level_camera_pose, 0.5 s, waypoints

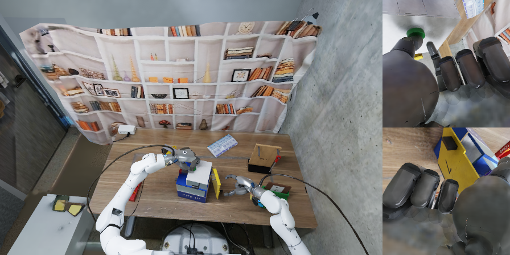R 193 1074 457, -64 77 -4, -19 -21 -96, 93, tips -71 -102 236, -71 -214 237, -21 -135 138, -1 -137 134, 13 -143 127. L 11 1042 576, 36 93 3, 62 -26 74, 8, tips -58 157 213, -58 174 214, -33 154 123, -15 157 118, 1 164 112. Camera 1343, -1 77 64, 100 1 0
R548768364436577496481479404093t500500500i500500500m500500500r500500500l500500500 L503761394536593503562474574008t500500500i500500500m500500500r500500500l500500500

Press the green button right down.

R548768364436577496481479404095t500499500 L502754394536593502562475575008
